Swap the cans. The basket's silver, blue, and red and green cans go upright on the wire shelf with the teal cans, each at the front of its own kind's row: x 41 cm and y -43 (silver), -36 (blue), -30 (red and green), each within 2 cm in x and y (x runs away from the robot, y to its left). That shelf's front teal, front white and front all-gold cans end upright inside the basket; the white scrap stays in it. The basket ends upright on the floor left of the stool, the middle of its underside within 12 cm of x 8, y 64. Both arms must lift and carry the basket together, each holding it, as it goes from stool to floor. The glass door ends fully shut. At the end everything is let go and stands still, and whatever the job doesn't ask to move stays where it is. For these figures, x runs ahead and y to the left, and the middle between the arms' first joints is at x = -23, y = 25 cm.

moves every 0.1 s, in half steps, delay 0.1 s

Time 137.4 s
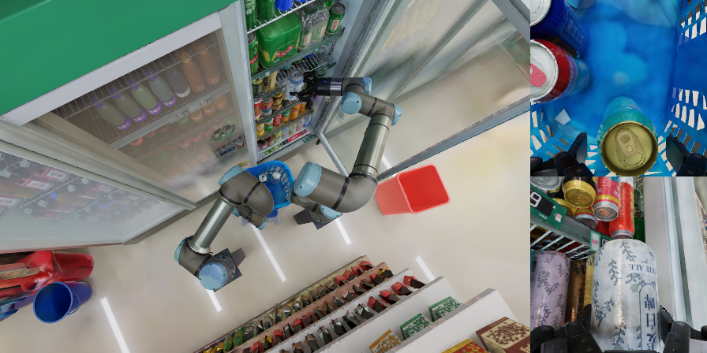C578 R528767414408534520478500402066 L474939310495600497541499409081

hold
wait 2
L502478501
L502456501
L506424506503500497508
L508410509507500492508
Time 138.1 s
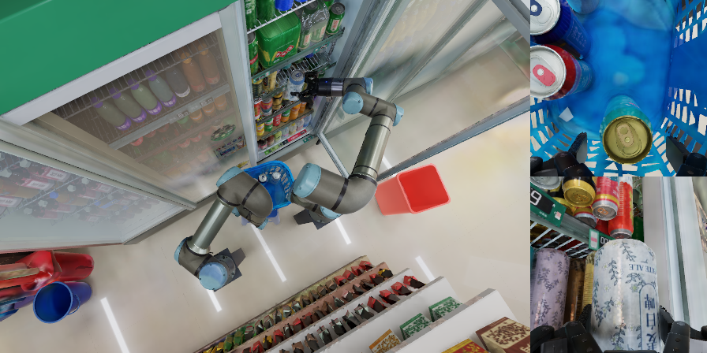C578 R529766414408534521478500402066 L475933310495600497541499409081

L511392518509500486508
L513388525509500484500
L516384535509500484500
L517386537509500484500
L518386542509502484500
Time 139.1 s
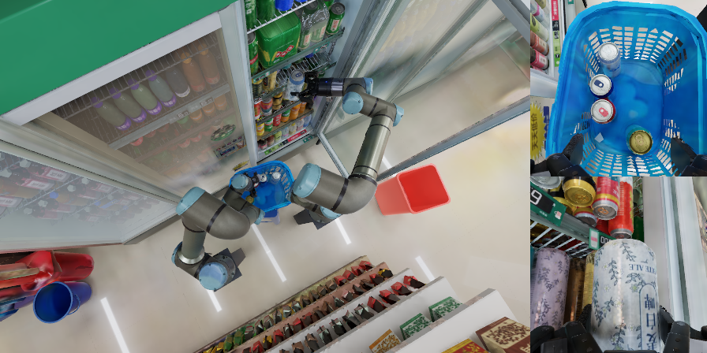C578 R529766414408534521478500402066 L482884324518598511540503408088

L519388546511500485500
L518386548509500484500
L515398543509500486500
L513408538509500486500
L512432527507500492500
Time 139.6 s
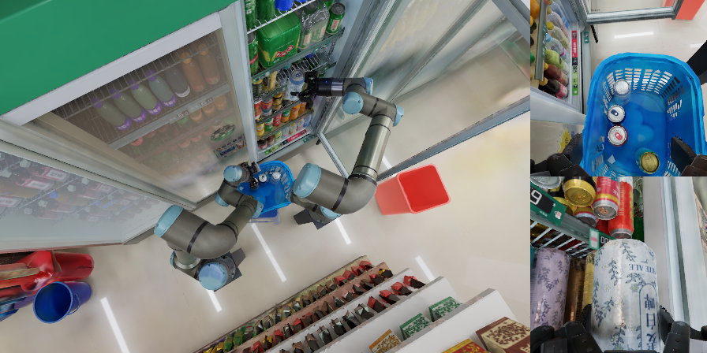C578 R529766414408534521478500402066 L486860334530594518540505409088

L508446521506500494500
L504474512
L500488506
hold
hold
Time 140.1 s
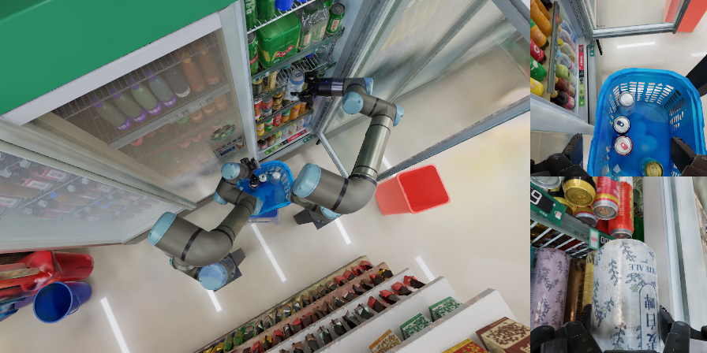C578 R529766414408534521478500402066 L487852337533592521541506409088

R494514494499498497490
R477552480500490494490
R454608453500480487490
R434660426500468481490
R421698394499460477490
R416720365502454473490
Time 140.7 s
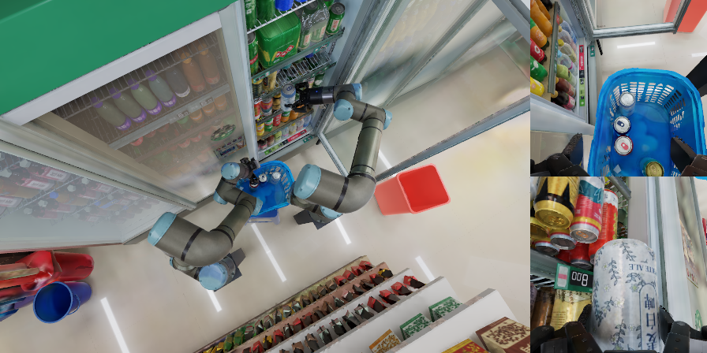C578 R521786405410542509492503400066 L487851337533592521541506409088

R420726339503450472490
R430718323505450472490
R445700316504450474490
R460674319506454477490
R478640337505460478490
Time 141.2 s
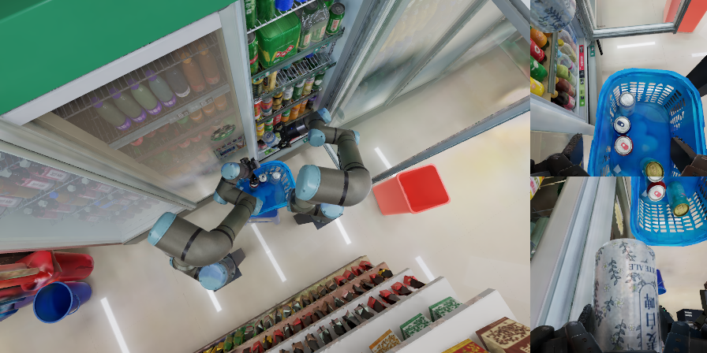C578 R505834368423561478530504405066 L487851337533592521541506409088

R489604368503468484490
R494562414501480490490
R499528460499492496490
R500508487
hold
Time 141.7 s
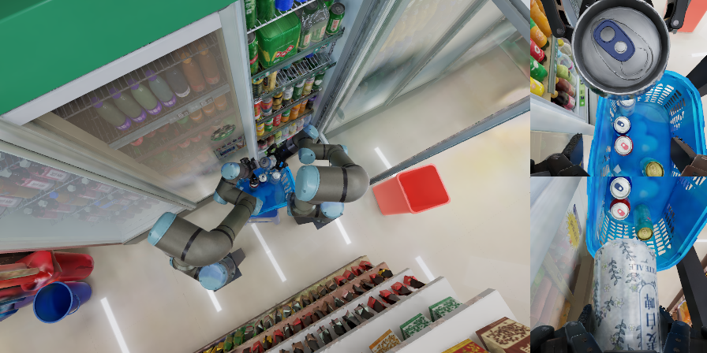C578 R503851346435568467547503412066 L487851337533592521541506409088

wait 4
L520486509
L538472519
L558456529
L563452533
L558456529
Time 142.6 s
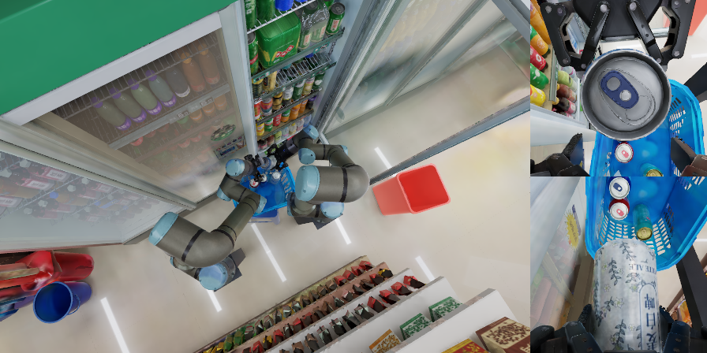C578 R503851346435568467547502412066 L494846341533592521541506409088

L549464523
L531476514
L522482509
L509490505500500500460
L504494501500500500460
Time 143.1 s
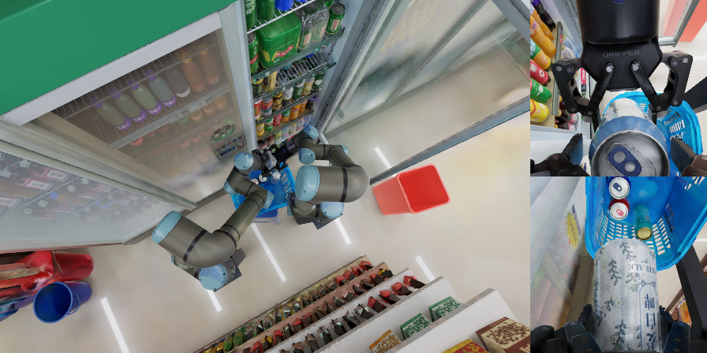C578 R503851346435568467547502412066 L502840345533592521541506409088

L500496500500500500460
L500498500500500500460
L500498500500500500460
L500498500500500500460
L500498500500500500460
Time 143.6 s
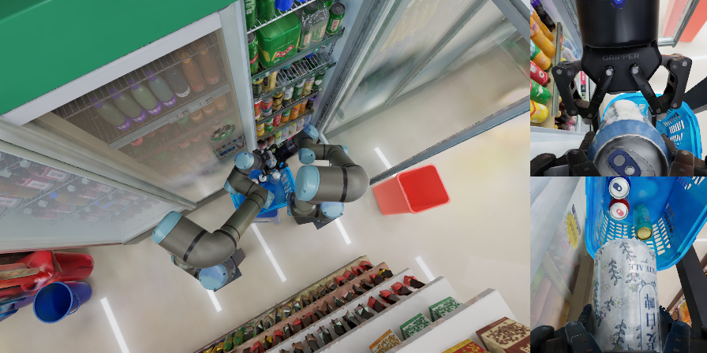C578 R503851346435568467547502412066 L503840346533592521541506409066

hold
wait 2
R500500500500498500514
R500500500500498500511
R500500500500500500511
R500498500502500501507
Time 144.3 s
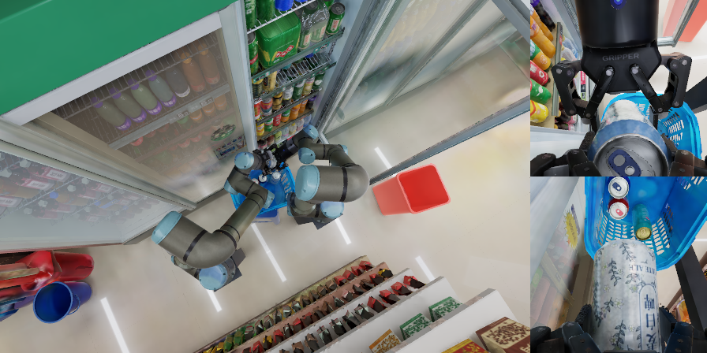C578 R503852346435568466548502412074 L503840345533592520541506409066

R512486508
R525472514
R549450529
R563434533
R569418548501510504500
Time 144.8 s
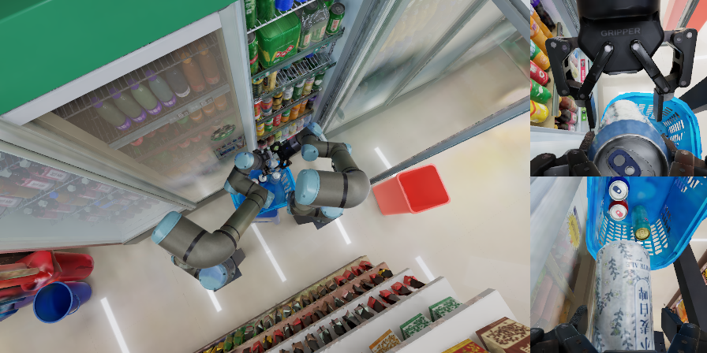C578 R508846348435568466548502412077 L503840345533592521541506409066

R564412555499522510500
R541408573497528516500
R523406585497528516500
R503408594497528516500
R499410594497530516500
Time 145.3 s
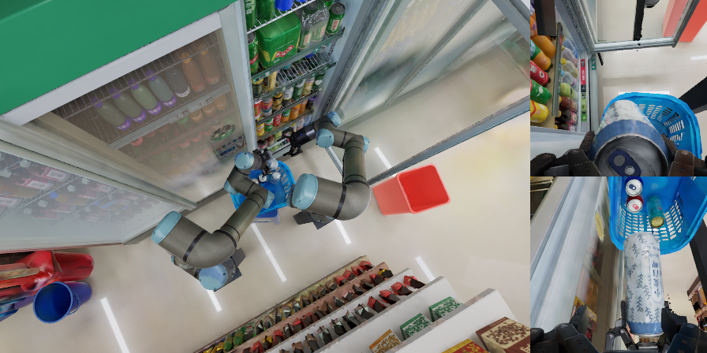C578 R518826363424561477532504405077 L503840346533592521541506409066

R494410595499528516500
R494410595499528515500
R492410594498528514500
R492410596497530516500
R492410596497528516500
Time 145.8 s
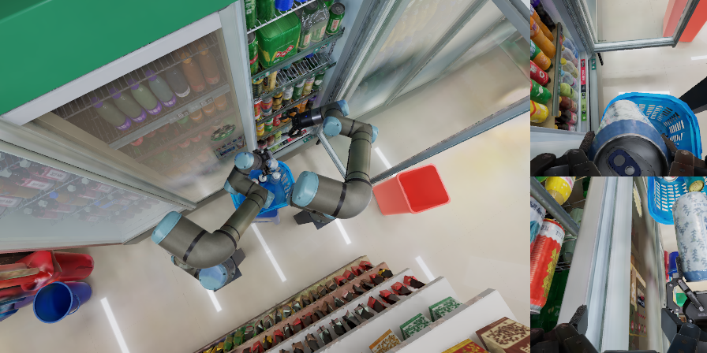C578 R517805385414551495509505401077 L503840346533592521541506409066

R490412596497528516500
R490412596497528516500
R490412596497528516500
R490418587498526514500
R491426579498522512500
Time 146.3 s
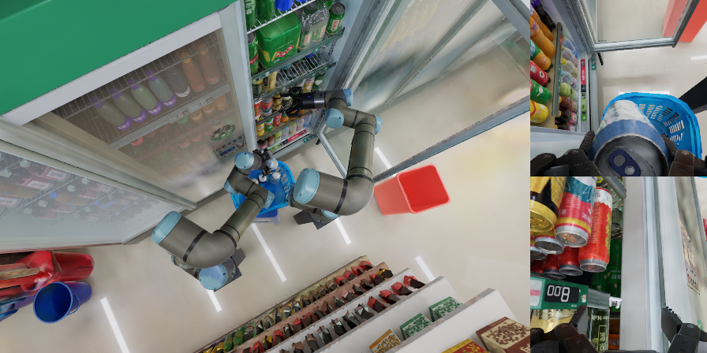C578 R515785406409540514486502401077 L503840346533592521541506409066

R491446558499516510500
R496458545499512508500
R498480520499506504500
R499490508
hold
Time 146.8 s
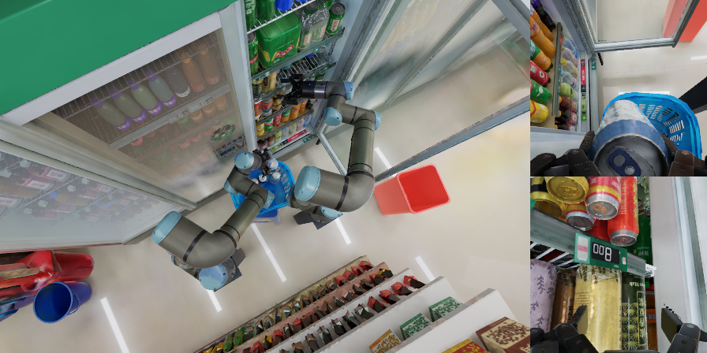C578 R514775417409534523476500403077 L503840346533592521541506409066

hold
hold
L502542486496506507490
L505640451489522526490
L498756398478542548490
L494700416484534537490
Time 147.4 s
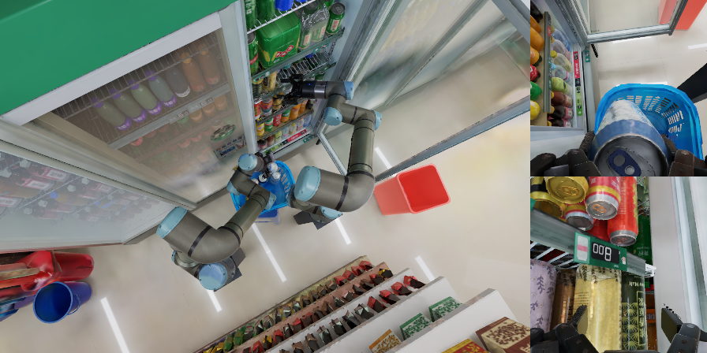C578 R514775417409534523476500403077 L503854341526596515532506406066

L472706394481540540490
L456688389482542541490
L446696377479544546490
L469588441491522522490
L489524484498506506490
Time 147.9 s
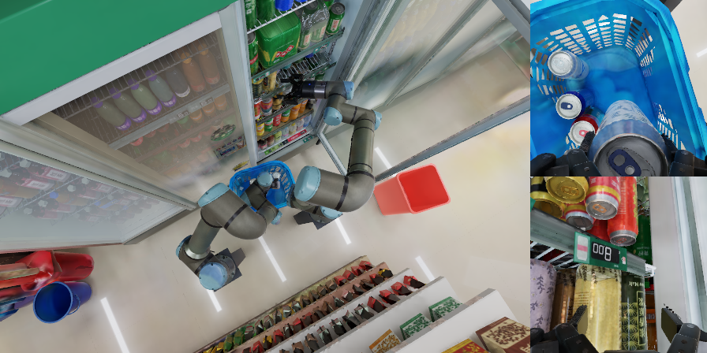C578 R514775417409534523476500403077 L496898317496600497501497400066

L499504497
hold
L499502497
L497502497
L497502497
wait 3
R494500511 L498514499
R487500519 L498524499
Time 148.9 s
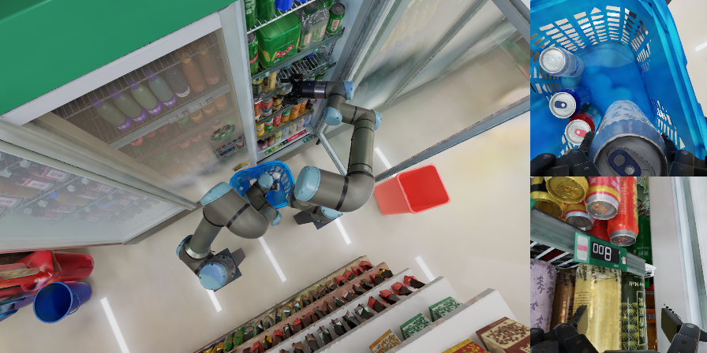C578 R514775417409534523476500403077 L496900316495600497499497400066

R484502529 L498534499
R485502527 L498532499
R484502529 L498532499
R483500526 L498532499
R483500526 L498532499
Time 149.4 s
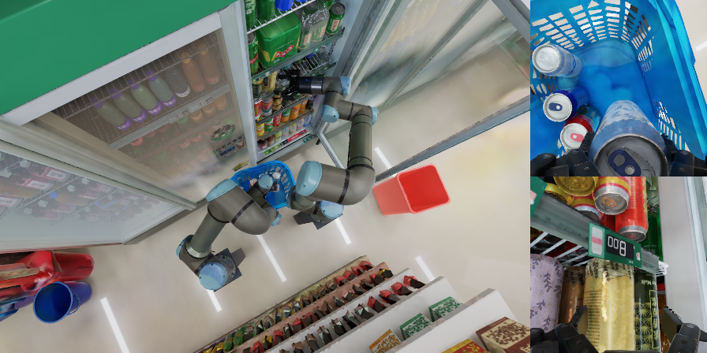C578 R510775423409534523476500403077 L495906316494600497499497400066

R482500523 L498532499
R480502523 L498532499
R478502522 L498534499
R475502517 L496534499
R473502512 L496532499
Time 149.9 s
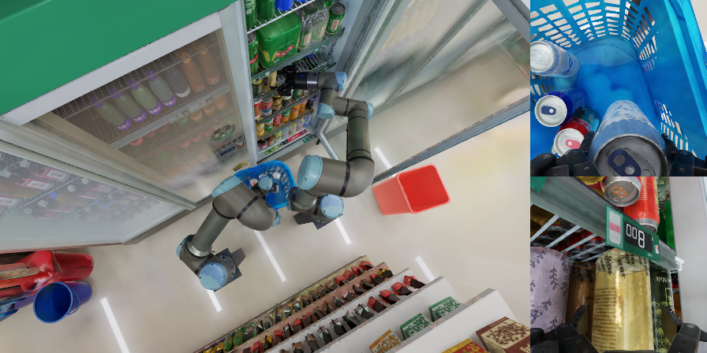C578 R506775428409534523476500403077 L495913315494600497499497400066

R470502509 L496532499
R470502509 L498532499
R481502506500498500460 L498534499
R493502502500498500460 L498532499
R500502500500500500460 L496532499
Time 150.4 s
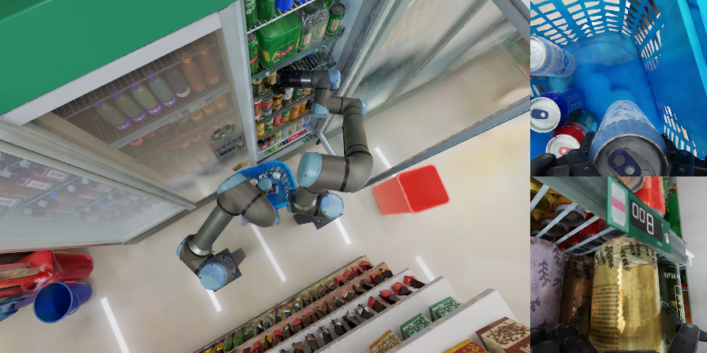C578 R500775430409534522476500403071 L495921315494600497499497400066

R500502500500500500460 L496532499
R500502500500500500460 L496534499
R500502500500500500460 L498534499
R500494500 L498532499
R500484500 L498532499
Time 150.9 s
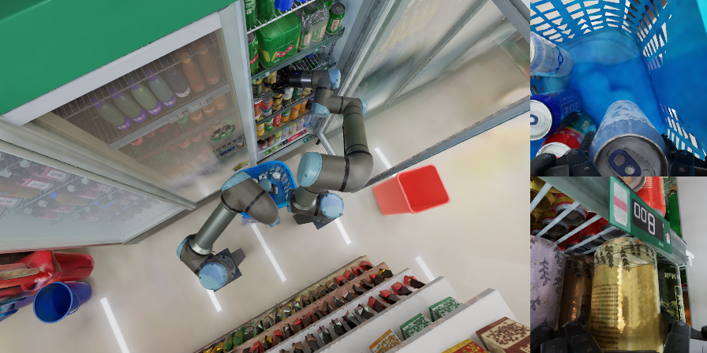C578 R500775430409534522476501403066 L494928315494600497499497400066

R500478500 L496532499
R500474500 L496534499
R506484494 L496534499
R511490487 L498534499
R516498482 L498532499
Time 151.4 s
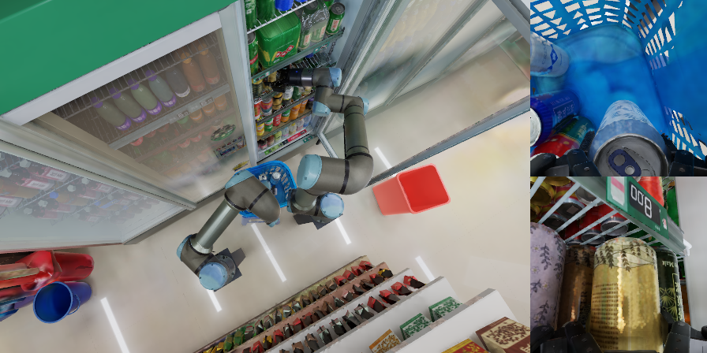C578 R500771429409534522476500403066 L494935315494600497499497400066

R516500482 L496532499
R516500482 L497532497
R514498482 L497534497
R513498481 L498534499
R513498479 L498534499
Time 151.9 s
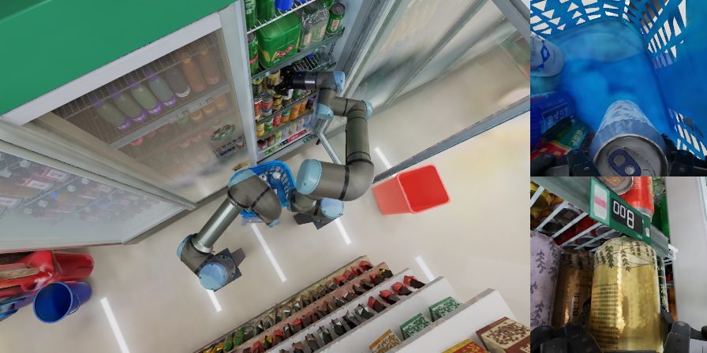C578 R504771425409534522476500403066 L493942315494600497500497400066

R513500479 L496532499
R513500479 L497532497
R513500481 L496526499
R513498481 L498520499
R511498478 L498510499
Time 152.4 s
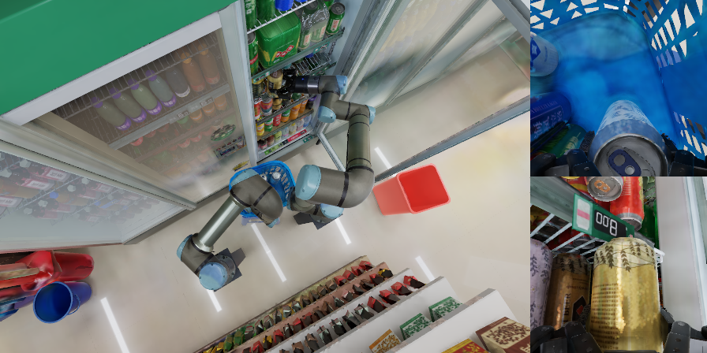C578 R506771420409534522476500403066 L493948314494600497499497400066

R511498478 L498508499
R511500478 L498504499500500500514
R511500480 L498502499500500500514
R511500478 L498500499500500500514
R511498480 L498500499499500502511
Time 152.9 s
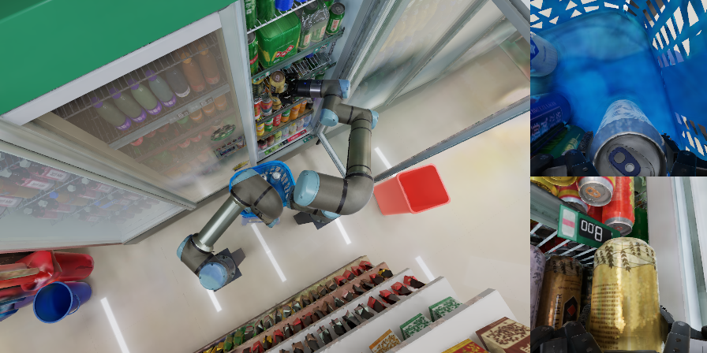C578 R509771415409534522476500403066 L493949314495600497499497400075

R511498478
R511500480
R520486471 L502486501
R529472463 L504470501
R535460457 L504454501
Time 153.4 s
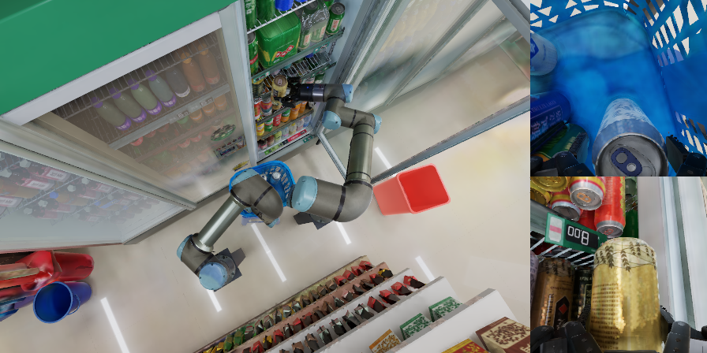C578 R512770410409534522476500403066 L493948314494600497500497400080

R535460457 L504448501
R521474473 L502464501
R510488489 L501484498
hold
hold
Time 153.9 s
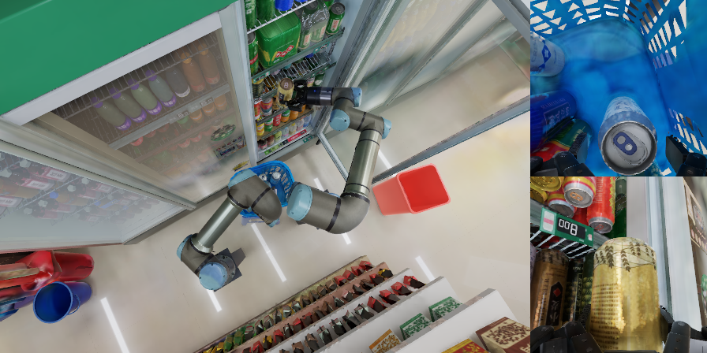C578 R517764403409534522476500403066 L494941315494600497499497400080

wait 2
L500478500
L502456501
L505424504502496494508
L506408506503492490508
L502390513505488485508
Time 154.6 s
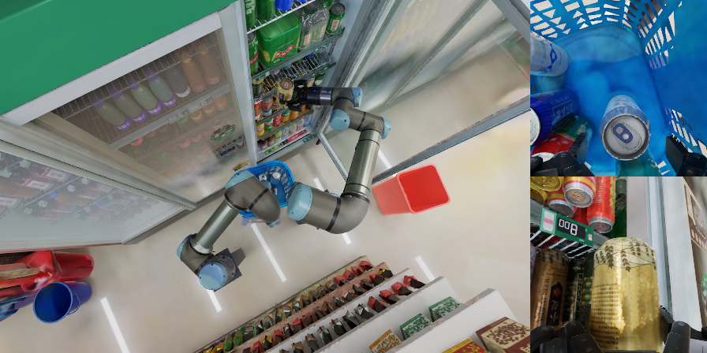C578 R517764403409534522476500403066 L494932315495600497501497400084

L499384521507486485500
L493382527508484484500
L493384529508482484500
L489384532508482482500
L489384534508482482500
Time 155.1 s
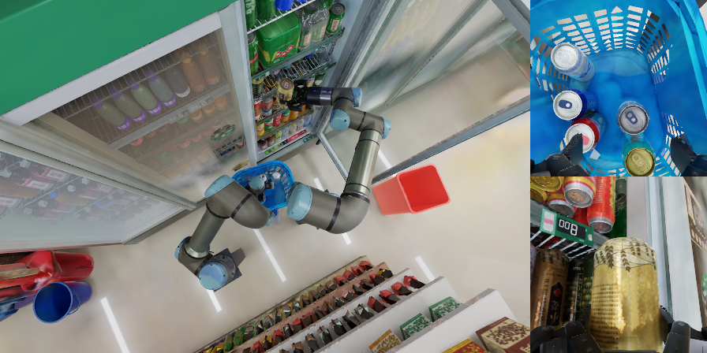C578 R517764403409534523476500403066 L493906320508600503512502401088

L488384538508484482500
L488384538506484481500
L488386538506484483500
L486384537508482484500
L486386537508484484500
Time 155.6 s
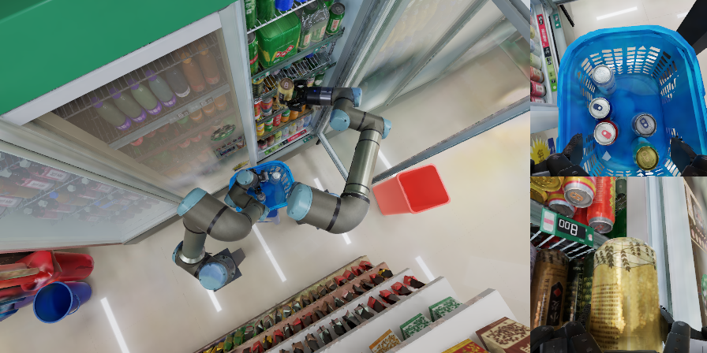C578 R517764403409534523476500403066 L491880328521597510526504403088

L486384537508484482500
L486396535506486483500
L489404532507486485500
L492430525506490489500
L494446517504492493500
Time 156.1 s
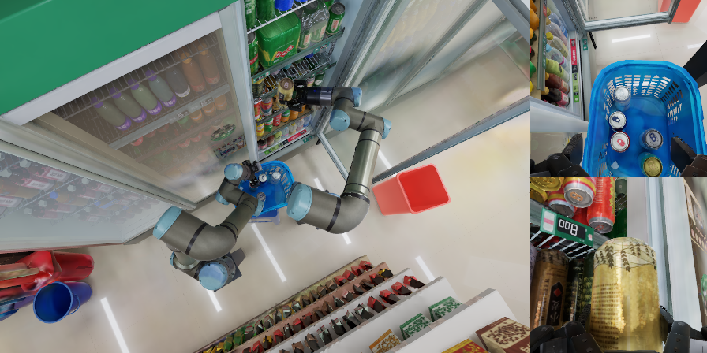C578 R517764403409534523476500403066 L488856336531593518538506407088

L495474509501496496500
L498486506
hold
hold
hold
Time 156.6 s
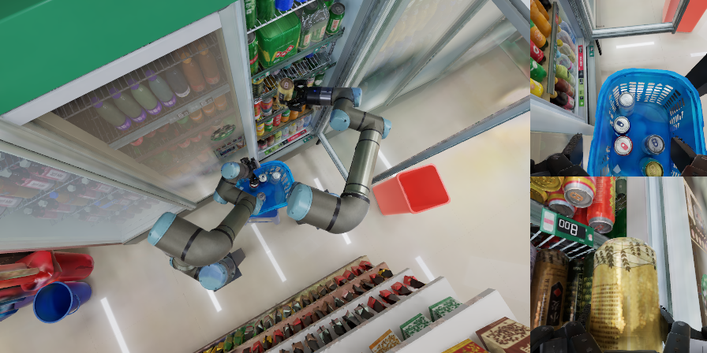C578 R517764403409534523476500403066 L487851337533592520540506409088

hold
R494524494499496497490
R478586476499484489490
R458672442501468477490
R442742401504454468490
R437782357506442462490
R460686396504460476490
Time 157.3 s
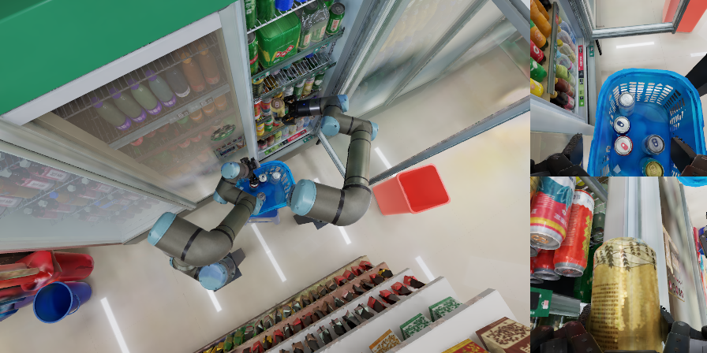C578 R509796391412547504497504400066 L487851338533592520540506409088

R468682374504456476490
R475684351504452476490
R478664362503456478490
R492628375504462482490
R499604386505466485490
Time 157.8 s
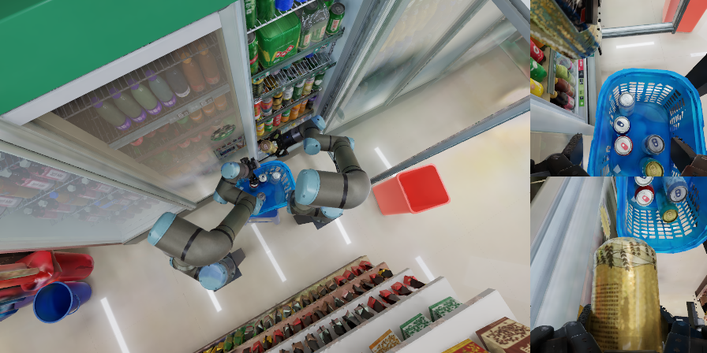C578 R503838362426563477532504405066 L487851338533592520540506409088

R500604378501464485490
R502544448500484494490
R500510487
hold
hold
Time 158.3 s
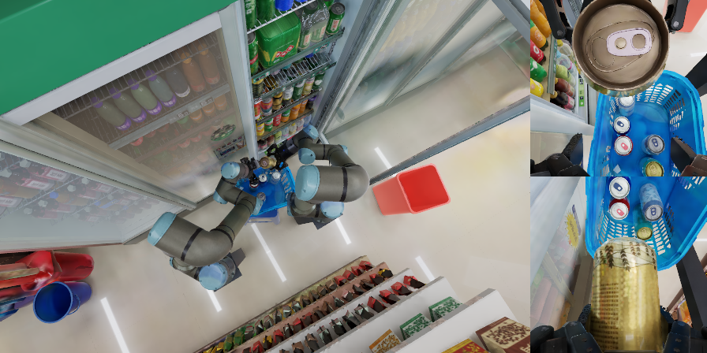C578 R503852346435568467547502412066 L487851338533592520540506409088

hold
L520486509
L538472519
L560456530
L563452533
L560456530
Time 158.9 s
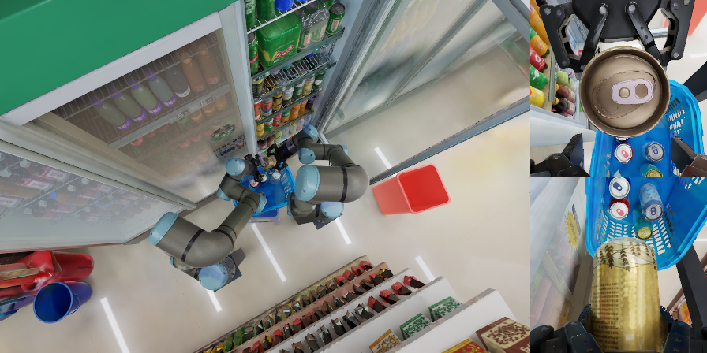C578 R502851346435568467547502412066 L494846341533592520540506409088

L551464525
L533476515
L522484511
L510494503500500500460
L506496502500500500460
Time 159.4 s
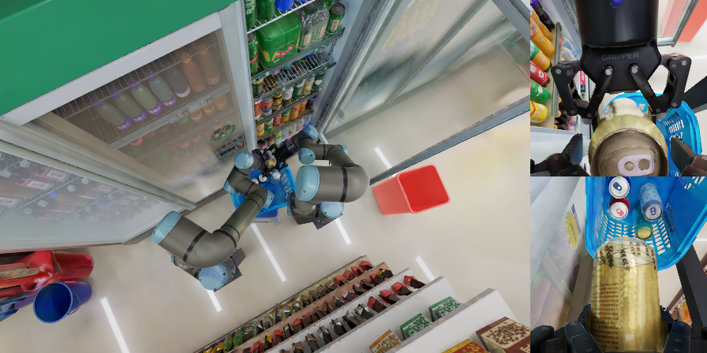C578 R502851346435568467547502412066 L503840346533592520540506409088

L501502498500500500460
L500500500500500500460
L500500500500500500460
L500500500500500500460
L500500500500500500460
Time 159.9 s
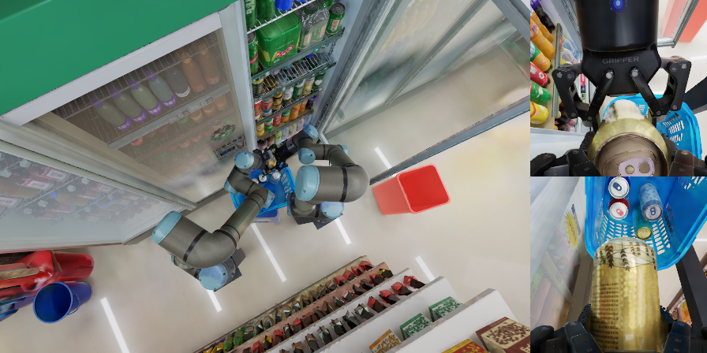C578 R503851346435568467547502412066 L503839346533592520540506409066

hold
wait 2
R500500500502500501514
R500500500502500501511
R500500500500500500511
R503500499498500499507
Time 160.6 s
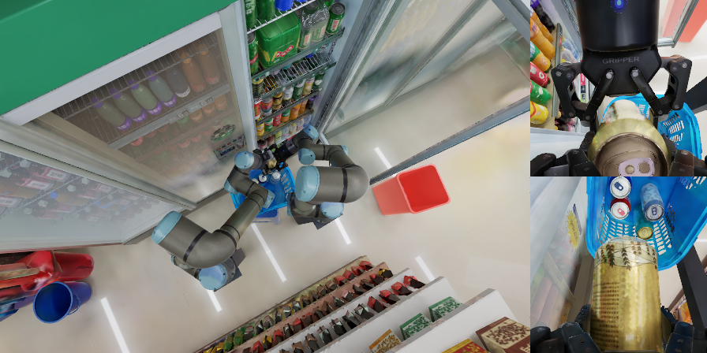C578 R502851346435568467547503412074 L503839346533592520540506409066

R515488505
R527476513
R552450528
R565436532
R574422543501514504500
